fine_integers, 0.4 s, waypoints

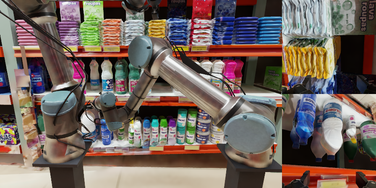R 445 373 -51, 78 51 -37, -56 83 -2, 87. L 448 -25 514, 96 -17 -24, 24 -4 97, 87. Camera -582 26 279, 97 4 -23, 4 -100 0
44475,37338,-5090,-5882,18765,3700,8708,44804,-2475,51429,14747,12405,9691,8705

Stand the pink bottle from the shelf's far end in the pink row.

49922,44429,10533,-6536,18384,4406,8758,44806,-2476,51436,14752,12404,9687,8757
